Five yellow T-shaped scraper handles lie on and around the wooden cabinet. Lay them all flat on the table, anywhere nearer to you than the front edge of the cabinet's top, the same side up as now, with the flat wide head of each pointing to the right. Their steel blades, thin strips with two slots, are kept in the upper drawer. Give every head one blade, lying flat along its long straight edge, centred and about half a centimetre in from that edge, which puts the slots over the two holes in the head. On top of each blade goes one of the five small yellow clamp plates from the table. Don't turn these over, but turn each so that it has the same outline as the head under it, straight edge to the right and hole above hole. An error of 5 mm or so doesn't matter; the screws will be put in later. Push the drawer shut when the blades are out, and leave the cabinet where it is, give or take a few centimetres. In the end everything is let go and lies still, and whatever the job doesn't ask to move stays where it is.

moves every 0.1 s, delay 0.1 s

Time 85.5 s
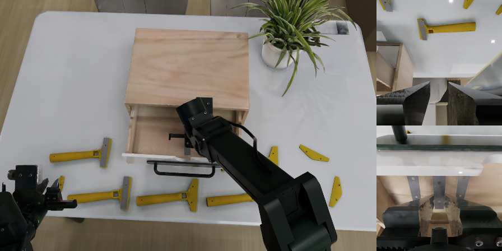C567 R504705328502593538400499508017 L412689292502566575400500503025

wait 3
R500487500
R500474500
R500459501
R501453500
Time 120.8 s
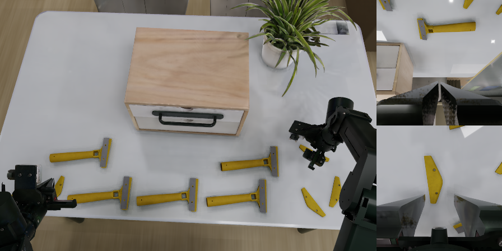C567 R594735326503600502443504418048 L411689292502566575400500502004

R502502497498496502500
R495502497498498503500
R495502498
R495501498
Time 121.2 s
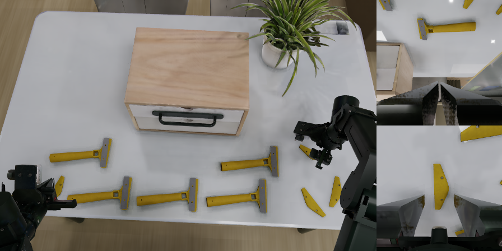C567 R597735326504600501447503415048 L411689292502566575400500502004

R495501498
R495501499
R496501500
R498500500
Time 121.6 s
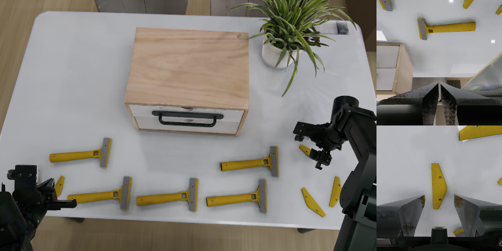C567 R596736325502600500448501415048 L411689292502566575400500502004

hold
hold
hold
R500509500
R500519500
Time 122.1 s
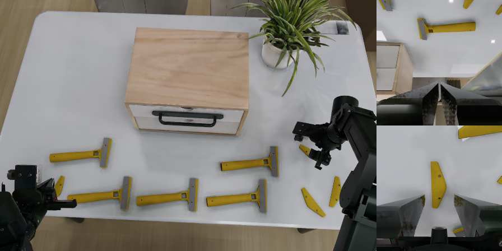C567 R596736325501600500448500415048 L411689292502566575400500502004

R500521500
R501516501
R502509503
R502507503
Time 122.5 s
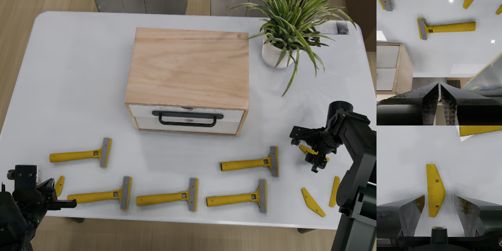C567 R595743325501600499448499415048 L411689292502566575400500502004

R502505502501501499473
R501504500501501499473
R500503497500500500484
R500503498499500500492
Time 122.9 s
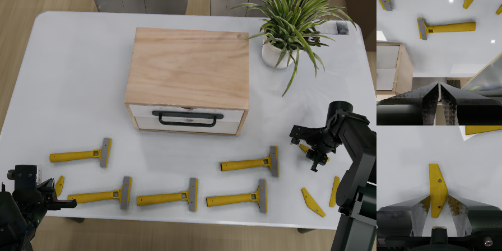C567 R596743326502600501448502415029 L411689292502566575400500502004

R500504498499500500492
R500503498499501500492
R500498498
R500492498
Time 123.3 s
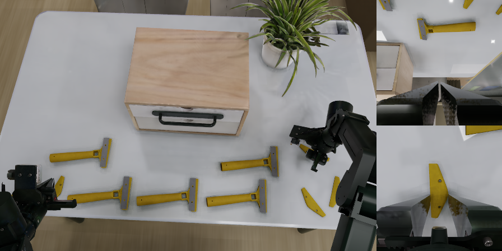C567 R596743326501600501448501415029 L411689292502566575400500502004

R500487498
R500482499
R502484502
R502489504
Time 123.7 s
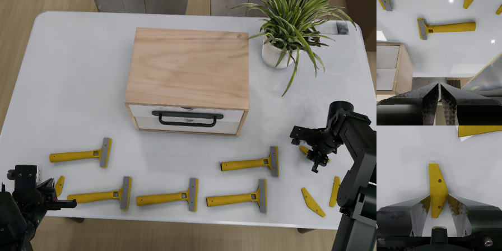C567 R595741324501600499448500415029 L411689292502566575400500502004

R501494502
R501494502
R501494503
R502494503
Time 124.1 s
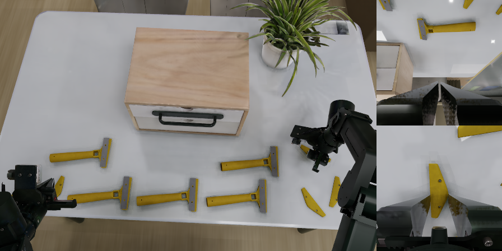C567 R595740324501600499448499415029 L411689292502566575400500502004

R502495503
R501496502
R501498501
hold
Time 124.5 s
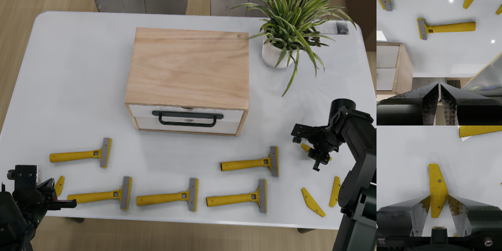C567 R595739325501600500447500415029 L411689292502566575400500502004

hold
hold
R495490499500504500490
R490481498500509500490
R474481497499525501490
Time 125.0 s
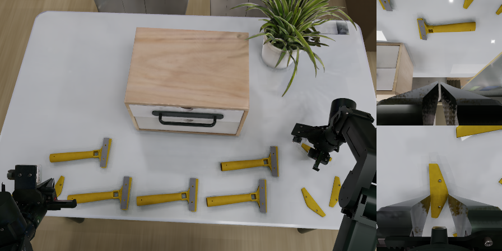C567 R595737325501600499445500417029 L411689292502566575400500502004

R460488496498538502490
R452494492497546504490
R450493493498549504490
R454492496499547504490
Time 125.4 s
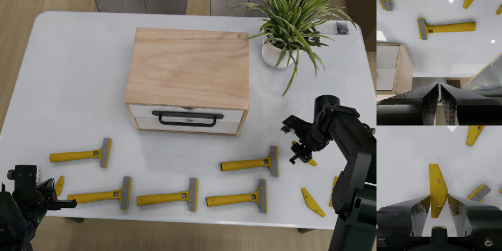C567 R580732322499600496414497448029 L411689292502566575400500502004

R459493498500545504490
R466498498501537503490
R472503499501531503490
R485514502501519501490
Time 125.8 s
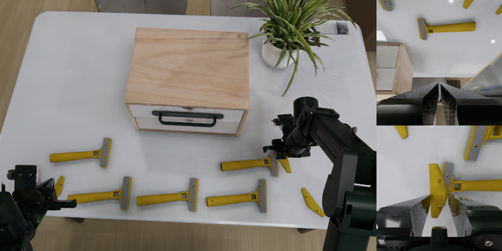C567 R566730320493600496400493496029 L411689292502566575400500502004

R494522503502510501490
R499522502501504500490
R500518501
R501509503
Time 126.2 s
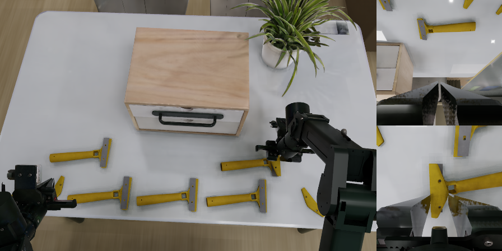C567 R563736320492600497401492509029 L411689292502566575400500502004

R501504503
R501502502
R501502501
R501502501
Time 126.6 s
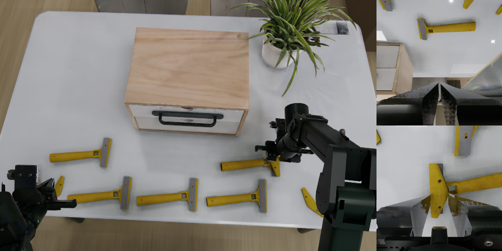C567 R563737321492600497401492509029 L411689292502566575400500502004

R501502501
R501502501
hold
hold
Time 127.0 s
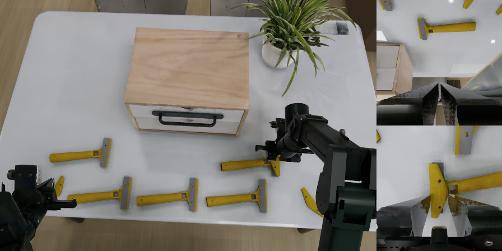C567 R563737321492600498401492509029 L411689292502566575400500502004

hold
hold
R500502501
R500504502
R500503502
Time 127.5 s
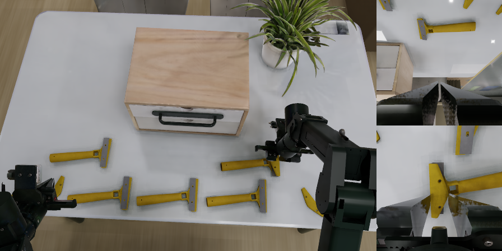C567 R563738321492600498401492509029 L411689292502566575400500502004

hold
R500500501500500500514
R500501500500500500508
hold
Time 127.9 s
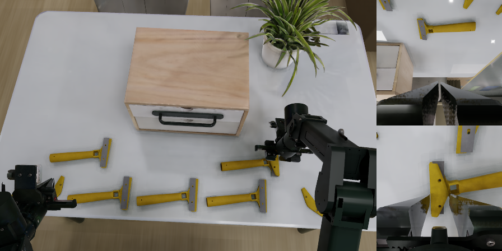C567 R563739322492600498401492509035 L411689292502566575400500502004

R500500499
R502485498
R504470497500499500500
R519477478501488498511
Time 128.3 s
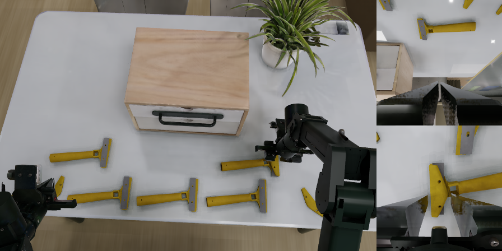C567 R563736321492600498401492510037 L411689292502566575400500502004

R532494457501477496511
R542507444500470495507
R545506447502467494500
R539503457505469495500
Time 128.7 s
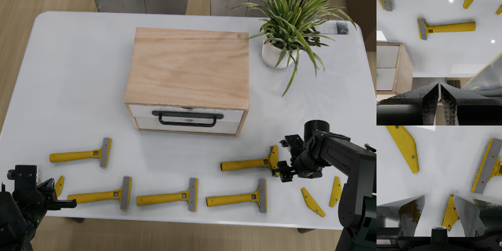C567 R574734303495600495401495484048 L411689292502566575400500502004

R534503462505472496500
R526502473504477497500
R520500480503482498500
R510499492502489499500
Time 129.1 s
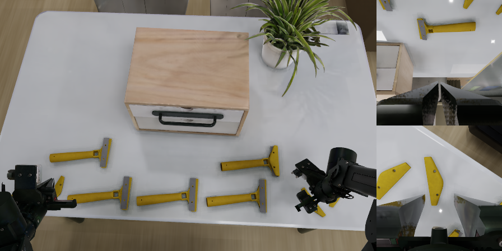C567 R586736288500600498410499456048 L411689292502566575400500502004

R504498498501495499500
R500498502
R499498501
R499498501
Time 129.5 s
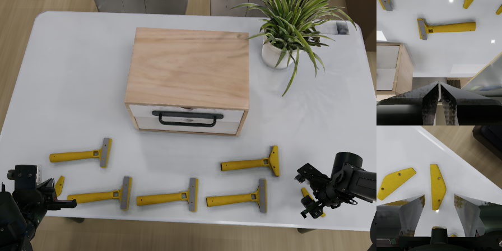C567 R588736287501600499413501450048 L411689292502566575400500502004

R499498501
R499498501
hold
hold
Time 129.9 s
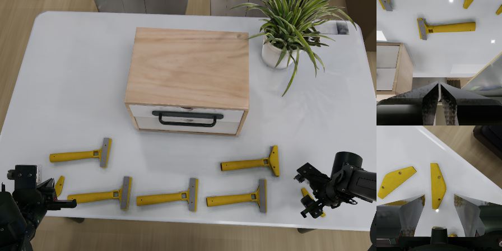C567 R588735287502600499414501450048 L411689292502566575400500502004

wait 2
R500509500
R500519500
R500521500
R500516501
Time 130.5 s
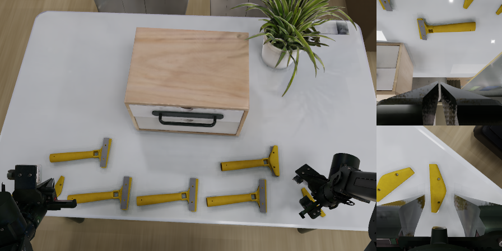C567 R588739286501600499414501449048 L411689292502566575400500502004

R501511502
R501510501
R500507500500500501472
R500503500500500500472
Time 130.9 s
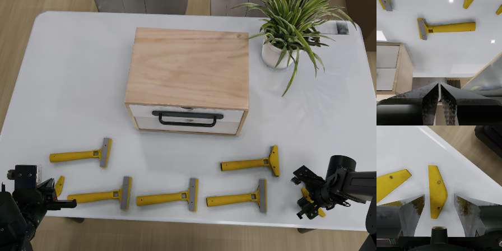C567 R588743287502600499414501449042 L411689292502566575400500502004

R499503498500500501484
R499503498500500501492
R499503498500500501492
R499503498500501501492
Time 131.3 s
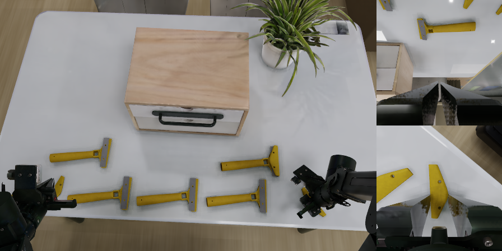C567 R588743288502600500414502449029 L411689292502566575400500502004

R499497498
R499492498
R499487498
R499485499
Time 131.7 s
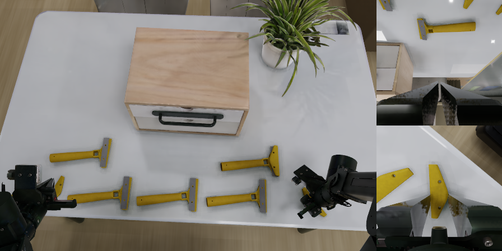C567 R588741287502600500414502449029 L411689292502566575400500502004

R499491498
R499497498
R499501497
R499501498
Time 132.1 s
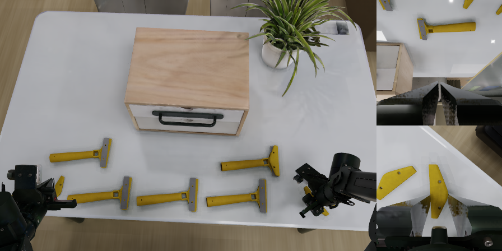C567 R588738287502600500414502449029 L411689292502566575400500502004

hold
hold
hold
hold
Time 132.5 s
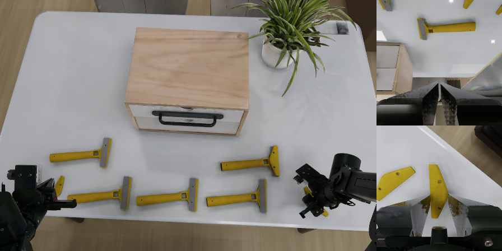C567 R588738287501600500414501449029 L411689292502566575400500502004

R492490501499503500490
R484480502499507501490
R460479507499518502490
R440486510498527504490
R432490509497531505490
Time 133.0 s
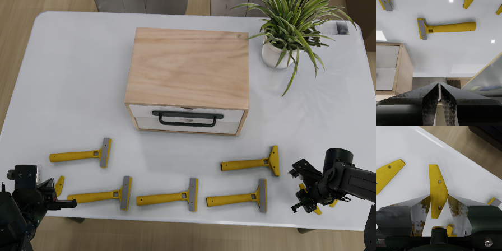C567 R579733289500600499408499462029 L411689292502566575400500502004

R435490509498533505490
R448493509499530504490
R455497509500526503490
R476510506500516501490
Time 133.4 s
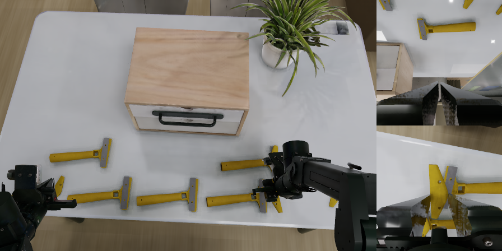C567 R555730292492600497400492496029 L411689292502566575400500502004

R490522504501508500490
R501523503501503499490
R502516504
R503508505
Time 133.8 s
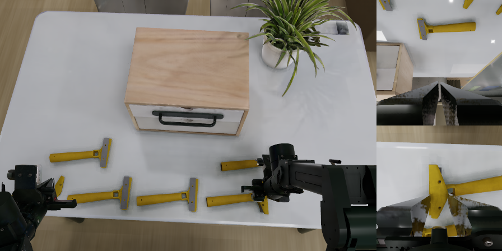C567 R550736292490599497401490506029 L411689292502566575400500502004

R503503505
R503500504
R503500503
R503500503
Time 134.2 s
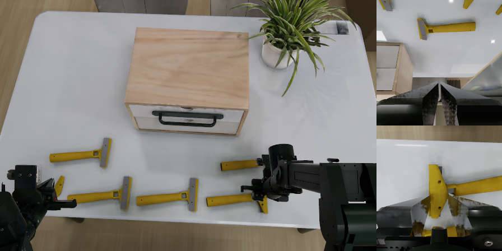C567 R550738292490599497401490506029 L411689292502566575400500502004

R503500503
R502500502
R502500501
hold
hold
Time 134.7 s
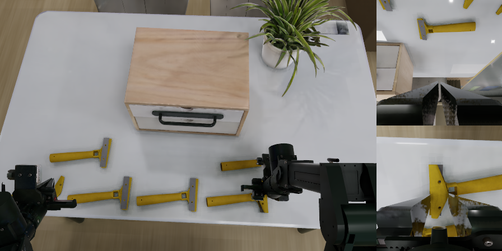C567 R550738293491600498401491506029 L411689292502566575400500502004

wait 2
R500502501
R500504502
R500504502
R500502501
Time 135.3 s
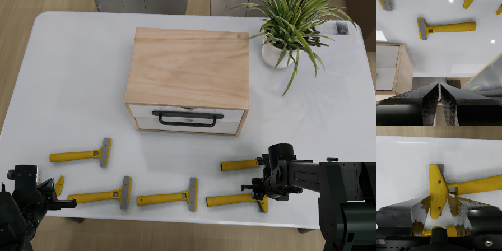C567 R551738293491600498401491506029 L411689292502566575400500502004

R500501501500501500514
R500501501500501500508
hold
hold
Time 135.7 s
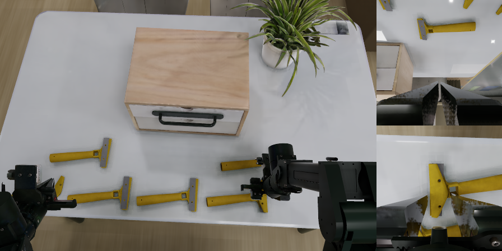C567 R551739293491600498401491507038 L411689292502566575400500502004

R502486500500502500500
R504472500
R513476500500519500511
R521490498499535500511
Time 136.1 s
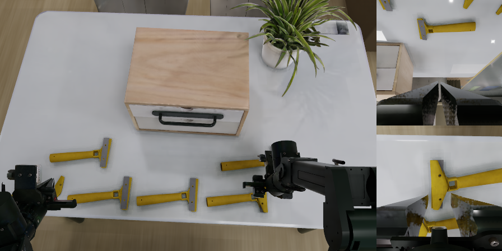C567 R552733295491600500401491511039 L411689292502566575400500502004

R526500497498546500507
R526500501499548499500
R527500503500548499500
R528501502500548499500
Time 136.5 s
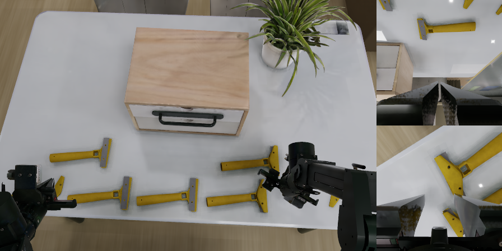C567 R562732294493600502421493560048 L411689292502566575400500502004

R528500502500549499500
R527501502499549499500
R527501501499549499500
R528502500498549499500
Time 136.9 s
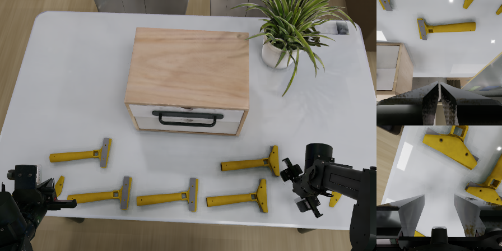C567 R572733295496600505469494595048 L411689292502566575400500502004

R528502500498549500500
R528502499498549500500
R528502497497549500500
R527502496497549500500
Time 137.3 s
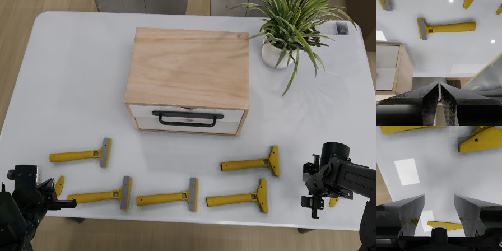C567 R583733296499600506529495595048 L411689292502566575400500502004

R527502496497549501500
R527502496497549501500
R527502496497549502500
R525502495497548502500
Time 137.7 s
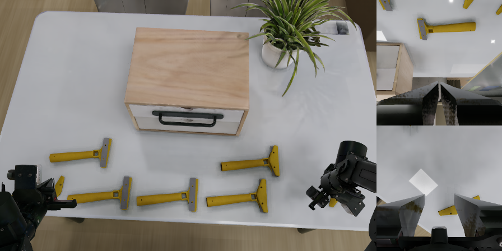C567 R594734296501600505579497562048 L411689292502566575400500502004

R525503494497549502500
R524503494497549502500
R522502494498545503500
R519502495498540503500
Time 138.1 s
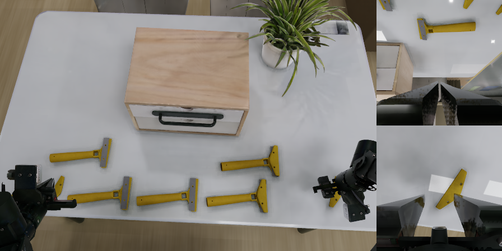C567 R604735296501600504600499506048 L411689292502566575400500502004

R515503495498535503500
R511503496498532503500
R504502495498520503500
R499501496498509503500
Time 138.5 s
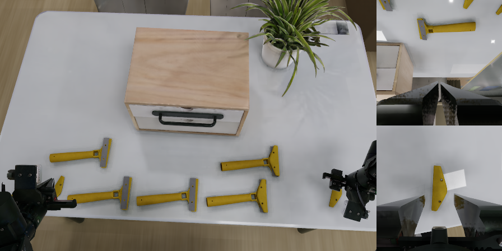C567 R611735296501600503594500465048 L411689292502566575400500502004

R495501496498502502500
R495501496
R495501496
R496501498
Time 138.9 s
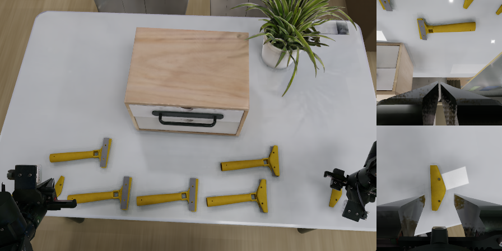C567 R612735295501600502592500461048 L411689292502566575400500502004

R496501498
R497500499
hold
hold
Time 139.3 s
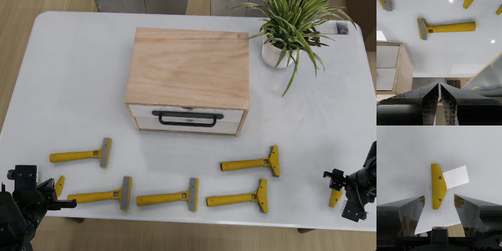C567 R611735295500600501592500461048 L411689292502566575400500502004

hold
hold
R500510500
R500519500
R500520500
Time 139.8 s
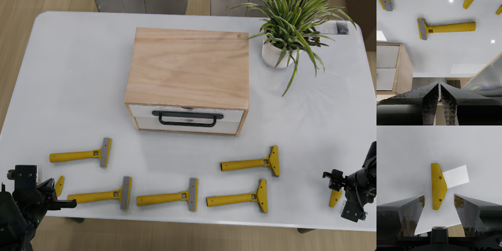C567 R611737294500600500592500461048 L411689292502566575400500502004

R501515502
R502510503
R502509502
R502505502501500500472
